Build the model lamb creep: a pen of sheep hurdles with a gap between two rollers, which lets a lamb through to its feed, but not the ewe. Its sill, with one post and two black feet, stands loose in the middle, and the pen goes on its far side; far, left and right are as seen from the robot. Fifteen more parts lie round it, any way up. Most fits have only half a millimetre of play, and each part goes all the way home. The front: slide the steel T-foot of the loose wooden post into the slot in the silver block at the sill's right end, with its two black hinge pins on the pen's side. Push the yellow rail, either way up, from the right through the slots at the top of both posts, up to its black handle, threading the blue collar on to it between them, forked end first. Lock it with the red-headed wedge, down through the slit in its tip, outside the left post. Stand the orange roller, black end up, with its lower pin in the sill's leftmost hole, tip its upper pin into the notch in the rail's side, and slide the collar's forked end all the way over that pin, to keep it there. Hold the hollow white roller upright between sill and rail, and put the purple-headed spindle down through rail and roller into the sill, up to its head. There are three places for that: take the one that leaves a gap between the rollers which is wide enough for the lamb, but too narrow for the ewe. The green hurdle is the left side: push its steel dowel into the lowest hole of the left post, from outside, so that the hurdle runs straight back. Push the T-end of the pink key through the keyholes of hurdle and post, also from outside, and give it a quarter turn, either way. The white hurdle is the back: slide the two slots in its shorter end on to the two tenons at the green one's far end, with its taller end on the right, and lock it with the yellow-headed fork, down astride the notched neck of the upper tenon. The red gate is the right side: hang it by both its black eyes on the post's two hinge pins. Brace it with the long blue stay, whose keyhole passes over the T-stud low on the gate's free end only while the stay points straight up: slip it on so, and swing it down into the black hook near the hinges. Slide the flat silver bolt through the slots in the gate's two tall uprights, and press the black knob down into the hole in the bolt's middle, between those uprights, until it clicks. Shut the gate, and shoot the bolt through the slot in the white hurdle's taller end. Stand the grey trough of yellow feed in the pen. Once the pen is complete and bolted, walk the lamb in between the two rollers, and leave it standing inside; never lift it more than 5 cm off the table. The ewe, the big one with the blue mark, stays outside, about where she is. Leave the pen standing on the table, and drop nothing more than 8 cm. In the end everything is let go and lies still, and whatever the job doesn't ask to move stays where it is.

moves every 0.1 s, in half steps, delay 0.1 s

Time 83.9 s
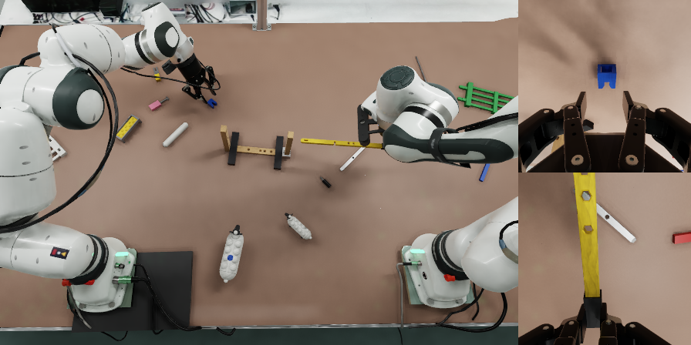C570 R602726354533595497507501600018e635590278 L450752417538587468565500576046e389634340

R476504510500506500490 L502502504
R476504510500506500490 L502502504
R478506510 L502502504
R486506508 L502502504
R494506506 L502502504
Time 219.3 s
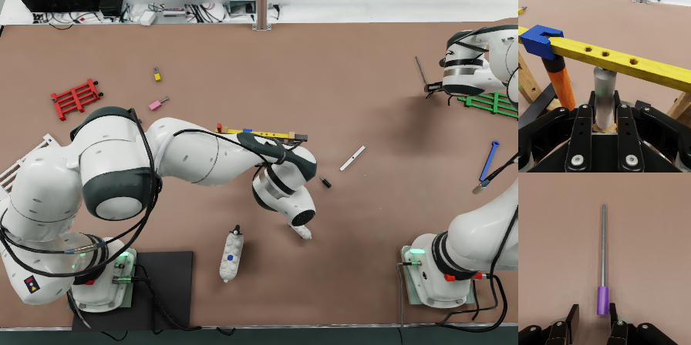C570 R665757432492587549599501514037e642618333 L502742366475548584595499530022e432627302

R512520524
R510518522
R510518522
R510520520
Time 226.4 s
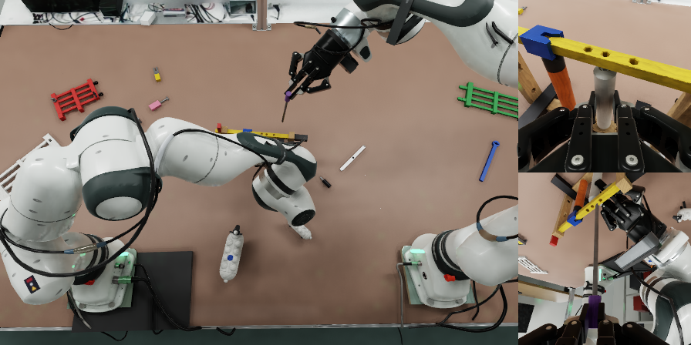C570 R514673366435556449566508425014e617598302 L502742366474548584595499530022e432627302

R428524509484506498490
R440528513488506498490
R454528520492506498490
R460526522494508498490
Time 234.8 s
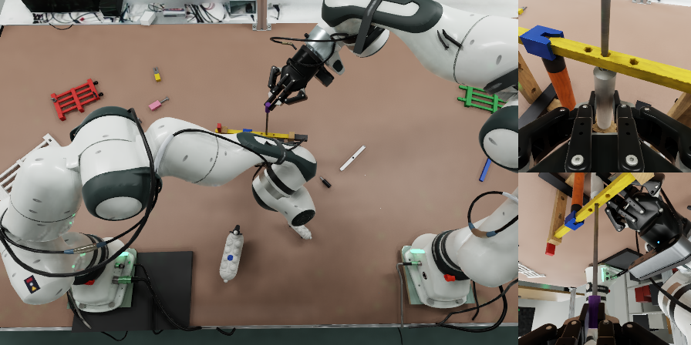C570 R502685365435552445565500424014e610605311 L502742366474548584595499530022e432627302

R502504498
hold
hold
hold
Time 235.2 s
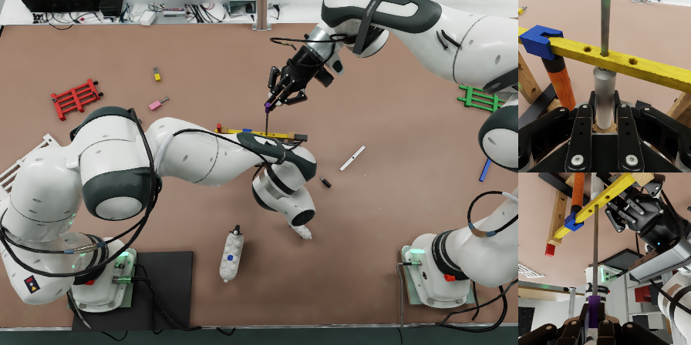C570 R502686365435552445565501424014e609605311 L502742366474548584595499530022e432627302

hold
hold
hold
hold
hold
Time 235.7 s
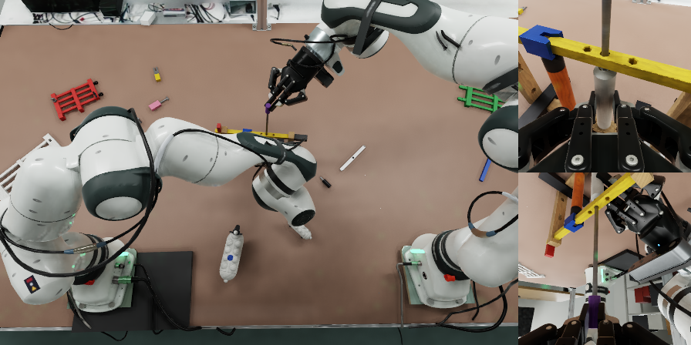C570 R502686365435552445565501424014e609605311 L502742366474548584595499530022e432627302

R500496498
R500496498
R500496498
R500496498
R500496498
R500496498 L500500500498498500490
R500496498 L498500500
R500496498 L498502500
R500496498
R500496498
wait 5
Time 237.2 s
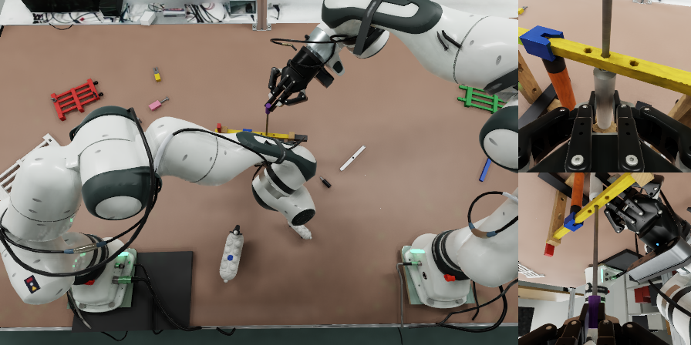C570 R503686365435553445565501424014e610605311 L502742366474549583595499530022e432627302

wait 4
R500502502
R498506502
R498508502
R498510500
R498512500
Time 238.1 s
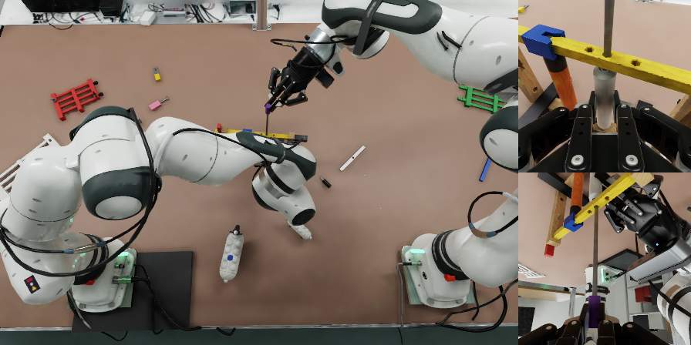C570 R503686365435552445565501424014e610605311 L501742366474549583595499531022e432627302

R498514500
R498516500
R498516500
R498516500
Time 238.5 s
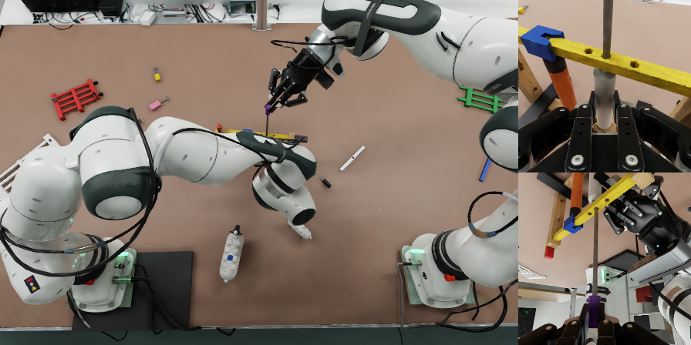C570 R503687365435552445564500423014e610605311 L502742366474549583595499531022e432627302

R498518500
R498518500
R498520502
R498518502
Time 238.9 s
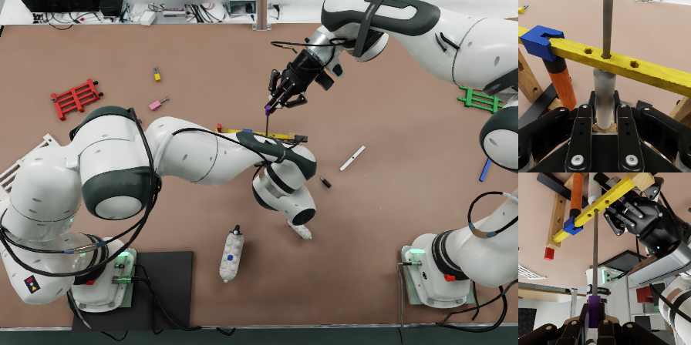C570 R503688365434552446564500423014e610605311 L502742366474549583595499531022e432627302

R498518502
R496518502
R496518502
R496518502
R496518502
R496516502
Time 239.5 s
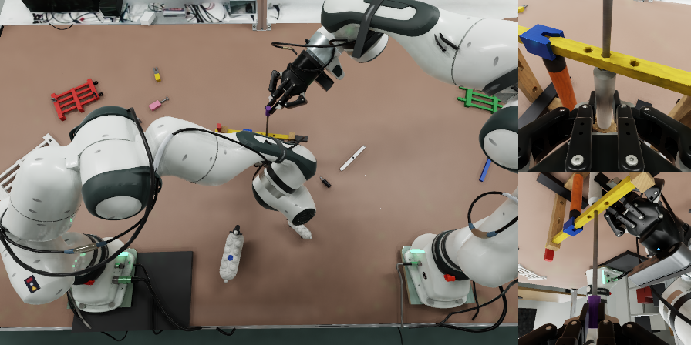C570 R503689365434552446564501423014e609605311 L502742366474549583595499531022e432627302

R496510502
R496504502
R496496502
R496492502
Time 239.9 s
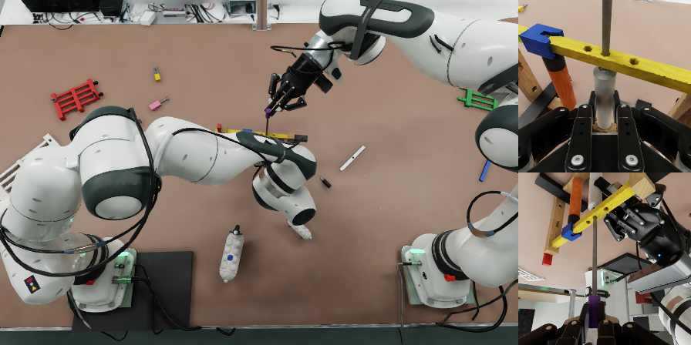C570 R503692365435552445565501424014e609606312 L502742366474550583595499530022e432627302

R496492502
R498492502
R498494502
R500496502
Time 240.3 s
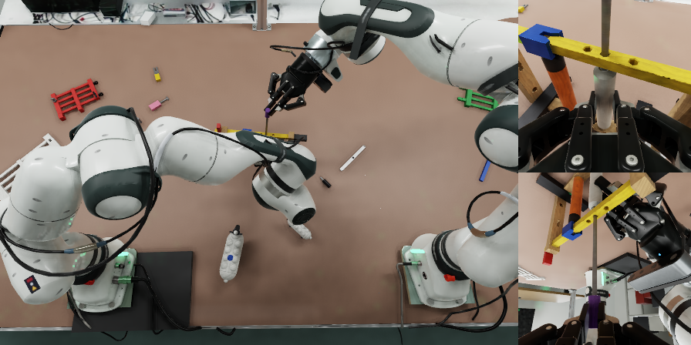C570 R502691365435552445565501424014e609606312 L502742366474549583595499531022e432627302

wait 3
R502514502
R502530502
R502546502
R502560502
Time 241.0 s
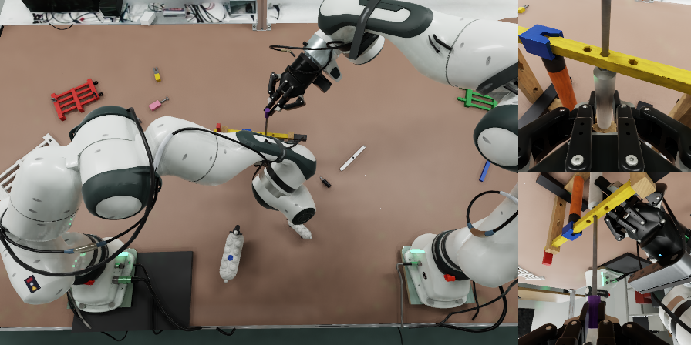C570 R502692365435552445565501424014e608606313 L501742366474549583595499531022e432627302

R500568502
R500572502
R500572502
R498568504
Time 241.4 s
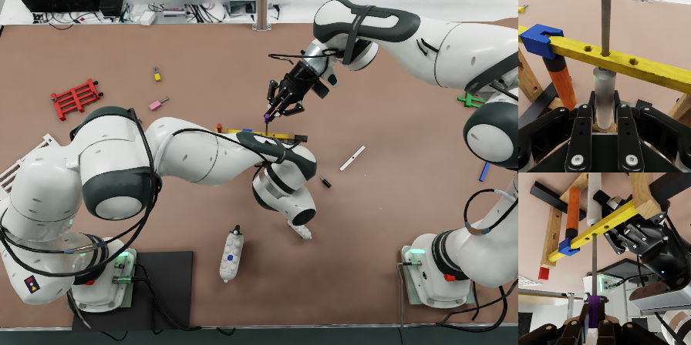C570 R502701365436552444565499424014e606609316 L502742366474549583595499530022e432627302

R498566504502502502490
R498566504
R498560504
R498556504
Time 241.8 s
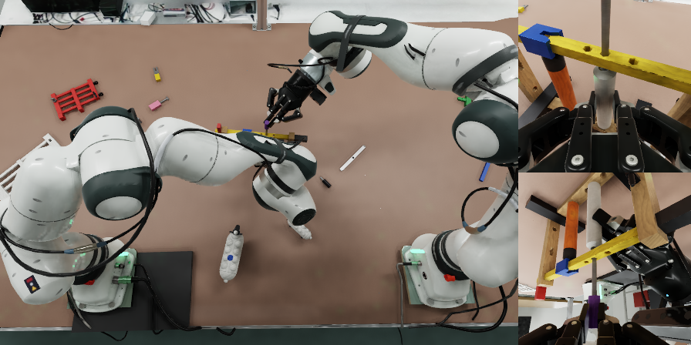C570 R502710365436552443566498425014e604612319 L502742366474549583595499531022e432627302

R498540504
R498528502
R498518502
R498514502
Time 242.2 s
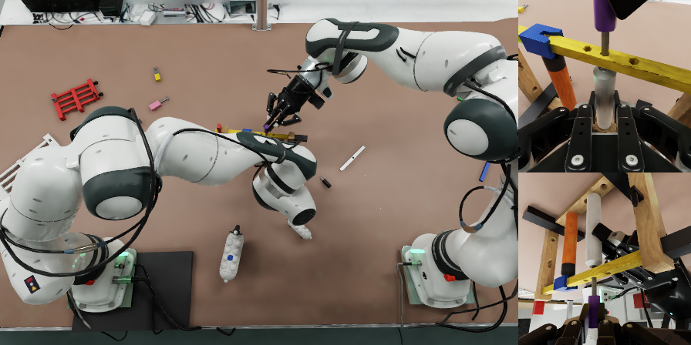C570 R502716365436552443566498425014e603615321 L502742366474549583595499531022e432627302

R500514502
R500516502
R500518502
R500520502
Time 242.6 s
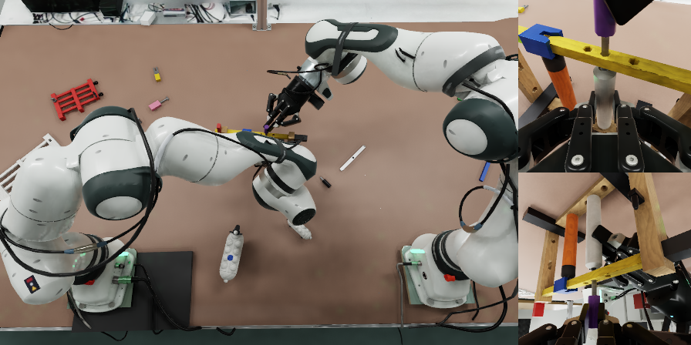C570 R502716365436552443566498425014e603615321 L502742366474549583595499531022e432627302

R500520502
R500520500
R500520500
R500518500
